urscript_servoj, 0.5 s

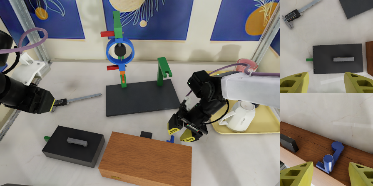R joints 22 96 61 -51 -33 31, 241 -110 76, -16 53 -83, -17 -85 -50, 41. L joints -2 59 71 -74 5 10, 225 283 242, 45 -10 -89, -22 -97 0, 42. Camera -81 -9 606, 70 4 -71, 5 -100 -1
servoj([0.3819, 1.6834, 1.0685, -0.8898, -0.5803, 0.5399]) # right
rq_move(142) # right
servoj([-0.0377, 1.0264, 1.2389, -1.2914, 0.0877, 0.1723]) # left
rq_move(140) # left

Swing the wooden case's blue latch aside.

servoj([0.4070, 1.7173, 1.0522, -0.8234, -0.5839, 0.5529]) # right
rq_move(139) # right
rq_move(139) # left
